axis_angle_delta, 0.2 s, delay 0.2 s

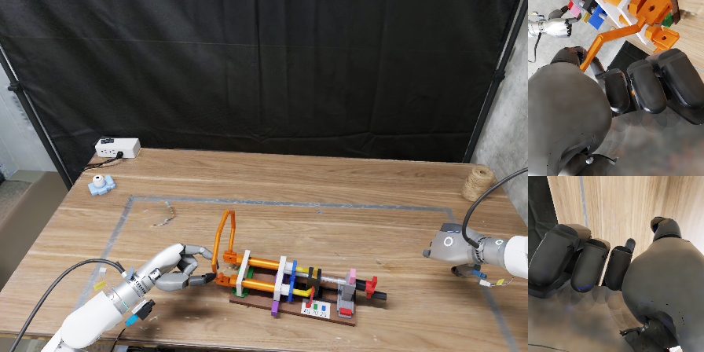R 466 -380 109, 46 -48 -75, -73 -68 -1, 33, tips -73 -142 230, -70 -183 231, -31 -138 134, -12 -143 127, 7 -146 125. L 387 167 155, -10 -96 -28, 99 -11 2, 8, tips -47 161 216, -48 179 217, -18 147 127, 0 152 117, 17 159 112. Camera -65 50 836, 75 2 -66, 4 -100 1

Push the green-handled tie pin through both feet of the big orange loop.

right position: 1.9 -4.2 -2.9; rotation: 0.32 0.23 -0.92 6.8; gripper: 3.6; index: 0.0 0.0 0.0
left gripper: 0.0; thumb: 0.0 -0.1 0.0; ring: 0.0 0.0 0.0
